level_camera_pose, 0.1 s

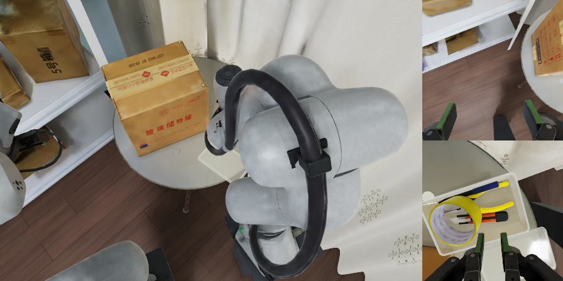R 98 955 531, 16 98 12, 56 1 -83, 28. L -442 661 312, -20 88 42, 91 1 41, 91. Camera 1055, 0 89 45, 100 0 0
R524739383516598512556501417028 L389665328480588542591501541091

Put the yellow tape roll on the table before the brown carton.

R524739388518598511554500416028
